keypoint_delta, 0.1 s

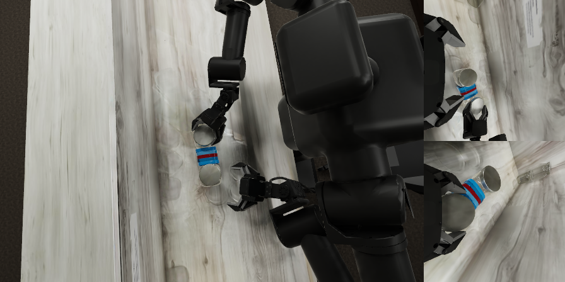R -34 909 189, -47 64 -60, -79 0 62, 89. L 55 773 0, -76 64 9, 12 1 99, 107. Camera 1024, 0 98 19, 100 0 0

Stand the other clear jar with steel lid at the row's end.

R504489504514501490487501511 L500500500
